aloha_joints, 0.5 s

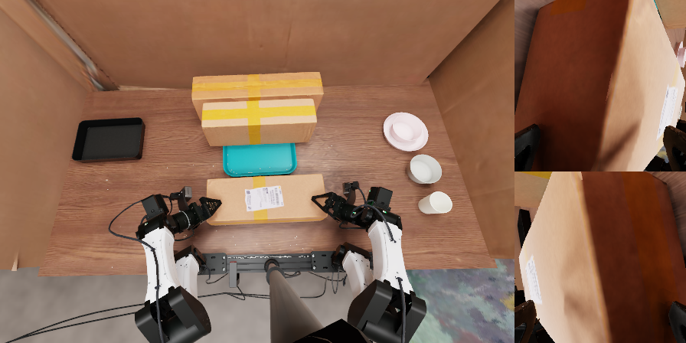R joints -24 58 24 -48 -53 3, 190 -186 97, 41 68 -60, -18 -59 -79, 94. L joints 28 56 24 -51 52 0, 183 195 98, 44 -66 -61, 21 -58 79, 94. Camera 30 35 900, 33 0 -94, -2 -100 -1
[0.486, 0.980, 0.418, -0.884, 0.904, -0.007, 1.00, -0.419, 1.007, 0.422, -0.843, -0.930, 0.045, 1.00]

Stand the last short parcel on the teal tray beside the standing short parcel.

[0.425, 0.922, 0.471, -0.987, 1.013, -0.148, 1.00, -0.358, 0.928, 0.467, -0.932, -1.022, 0.197, 1.00]
